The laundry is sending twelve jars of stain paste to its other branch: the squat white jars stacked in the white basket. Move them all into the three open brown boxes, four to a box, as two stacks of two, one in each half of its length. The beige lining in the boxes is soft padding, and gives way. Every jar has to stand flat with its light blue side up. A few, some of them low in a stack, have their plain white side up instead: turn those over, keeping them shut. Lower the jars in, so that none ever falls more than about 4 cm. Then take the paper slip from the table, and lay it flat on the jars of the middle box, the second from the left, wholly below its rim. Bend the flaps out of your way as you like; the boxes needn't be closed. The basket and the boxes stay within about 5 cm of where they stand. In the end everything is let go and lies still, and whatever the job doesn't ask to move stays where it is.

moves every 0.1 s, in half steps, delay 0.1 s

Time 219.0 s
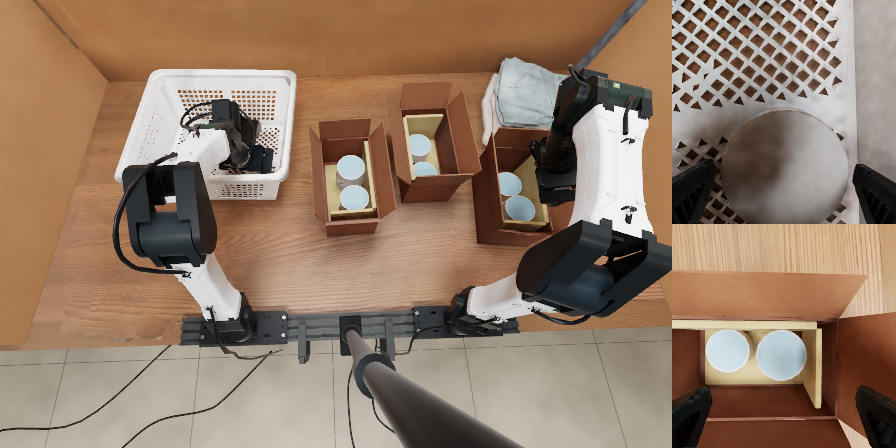C570 R610645325537593495494497400090 L442688363506594534599498487090

L496510504
L492510505
L492510505
L490510503
L490510503
L490510503
L490510503
L490510503
L490510503
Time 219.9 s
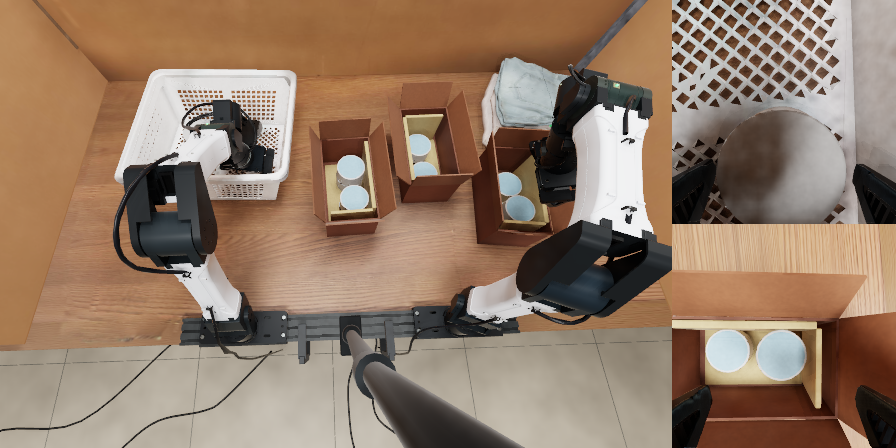C570 R610645325537593495494497400090 L442689363506594534599498487090

L494510504
L496508504
L496508504
L498508504
L498508504
L498508504
L498508504
L498508504
L498508504
L498506504
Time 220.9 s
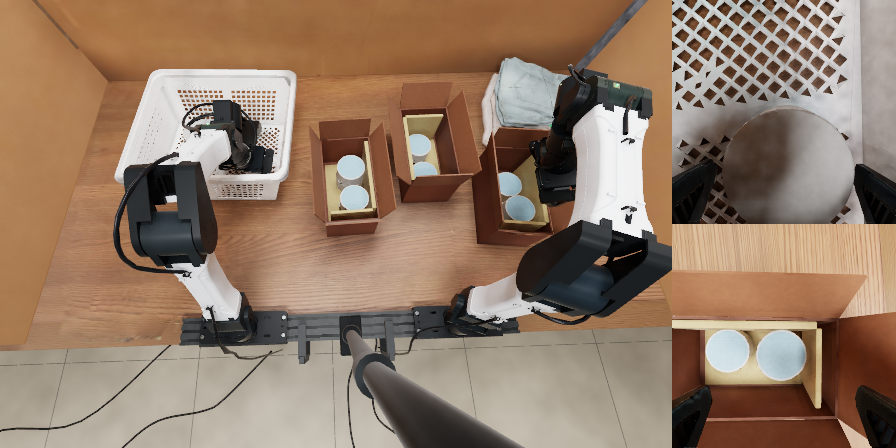C570 R610645325537593495494497400090 L441689363504594533599500487090

L498502504
L498498506
L498496506
L498496504
L498496506
L498496506
L498496504
L498496506
L498496506
R497490516508500501500 L499490512504502500460
R492478535516498503500 L497482518506502500460
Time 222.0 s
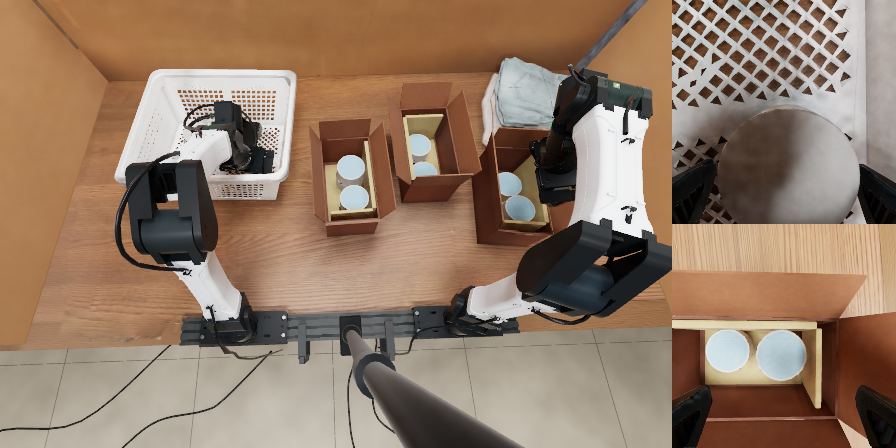C570 R610646325537593495494497400090 L441690363504595532599500487081

R486464557526494506500 L498462524508500501460
R483446575537492509500 L496442528510500501460
R482440579541492509500 L496414524510500501460
R479442578539490509500 L497394520510502501490
R480452562531492508500 L497394520512502501490
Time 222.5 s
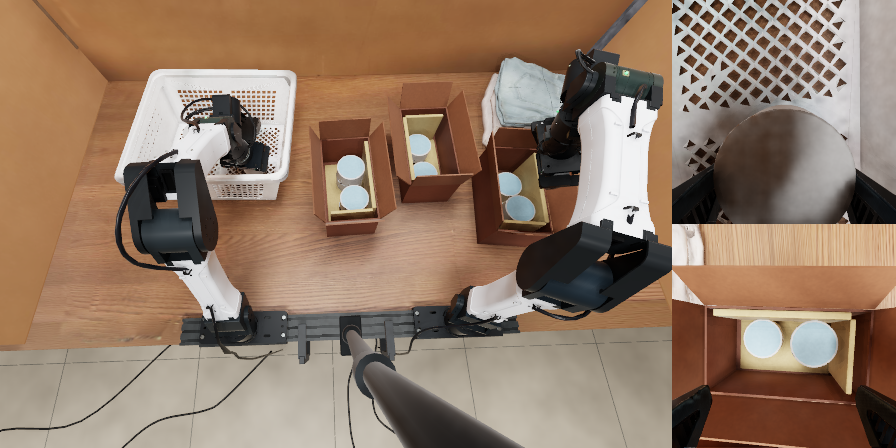C570 R608640334533594510497511401090 L441686363504595530599500487072

R480462558531492508500 L498380522518500501490
R480468560533490508500 L499366518520500501490
R478468562535490510500 L501354514520500499490
R483472541525492508500 L499376518520500501490
R479476542525490508500 L509378519522498494490
